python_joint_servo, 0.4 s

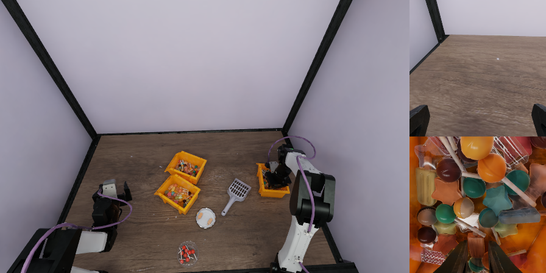R joints -15 118 85 -59 -4 -19, 360 -387 24, -3 8 -100, 7 -99 -8, 17. L joints -4 89 13 62 -15 -2, 361 330 97, 95 20 -23, 20 -98 -5, 87. Camera -55 -30 873, 66 -5 -75, -5 -100 1
right.servo_j([-0.262, 2.051, 1.478, -1.037, -0.076, -0.336])
right.gripper.move(0.017)
left.servo_j([-0.073, 1.550, 0.220, 1.087, -0.270, -0.032])
left.gripper.move(0.087)

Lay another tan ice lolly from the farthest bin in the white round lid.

right.servo_j([-0.254, 2.036, 1.509, -1.057, -0.057, -0.317])
right.gripper.move(0.018)
left.gripper.move(0.088)
